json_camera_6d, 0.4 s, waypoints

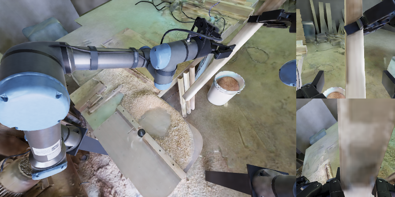R 409 -302 455, -53 -45 72, 83 -11 54, 39. L 311 -233 474, 91 -32 27, 42 76 -49, 87. Camera 716, -11 -50 -86
{"right": {"position": [0.409, -0.302, 0.455], "rotation": [0.160, -0.888, -0.430, 0.834, -0.111, 0.540], "gripper": 0.039}, "left": {"position": [0.311, -0.233, 0.474], "rotation": [0.049, -0.560, -0.827, 0.415, 0.765, -0.493], "gripper": 0.087}}

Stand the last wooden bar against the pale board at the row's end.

{"right": {"position": [0.409, -0.302, 0.455], "rotation": [0.160, -0.889, -0.430, 0.834, -0.111, 0.540], "gripper": 0.020}, "left": {"position": [0.242, -0.278, 0.434], "rotation": [0.053, -0.561, -0.826, 0.416, 0.765, -0.492], "gripper": 0.087}}
